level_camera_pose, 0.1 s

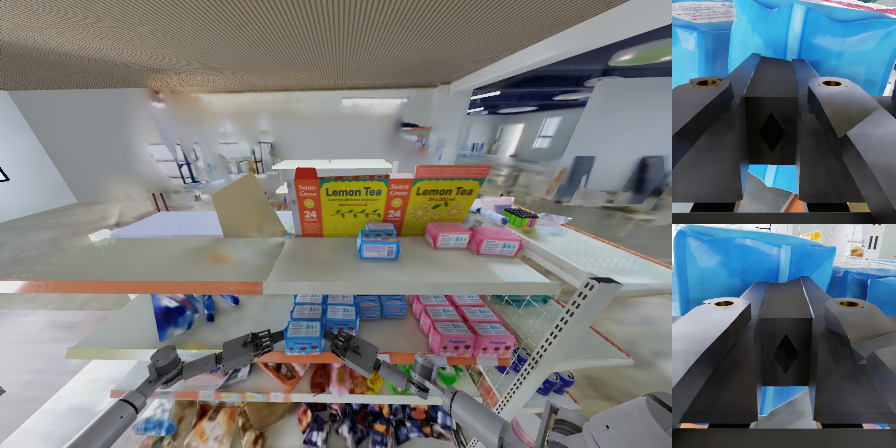R -52 707 474, -86 -3 51, 51 -6 86, 0. L -213 703 471, 88 10 45, 47 -16 -87, 0. Base. Camera 779, -1 44 90, 100 1 0
R487677369414497551551494586000 L447676368588510545547484413000 B500500500

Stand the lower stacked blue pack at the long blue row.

R487677369414497551551493586000 L447676368589509545546485413000
